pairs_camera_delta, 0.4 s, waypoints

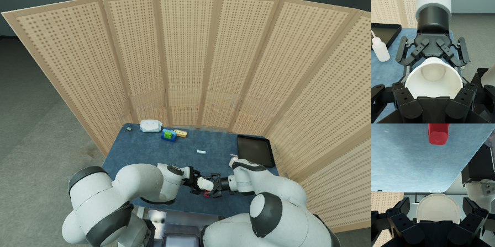R 131 401 978, -89 26 38, -6 75 -66, 85. L 112 378 950, 85 39 37, -5 74 -67, 65. Camera 1148, 3 -66 -75

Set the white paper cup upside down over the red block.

R: position x=+0 y=+7 z=+3 rotation rx=-0.3 ry=+0.4 rz=-0.8 | L: position x=-1 y=+0 z=-1 rotation rx=+0.2 ry=+0.5 rz=+0.1 grip=-1
